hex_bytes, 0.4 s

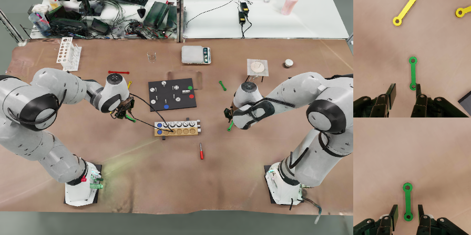R 320 1239 599, 0 100 0, 86 -1 -51, 36. L -285 1206 632, -1 100 3, 58 -1 81, 35. Camera 1286, 0 89 45, 100 0 0

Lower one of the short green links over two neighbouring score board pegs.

8008077FE8008008009928148028A18017EB7F598C
